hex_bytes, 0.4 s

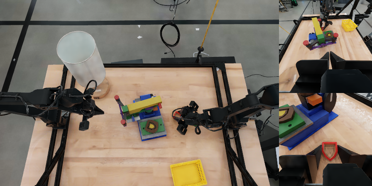R 196 1024 311, -60 72 35, 51 0 86, 40. L -181 833 269, 76 65 -2, -3 1 -100, 0. Camera 1049, -1 92 40, 100 1 0

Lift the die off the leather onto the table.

7E580781C800800800FFF800800800800800800FFF
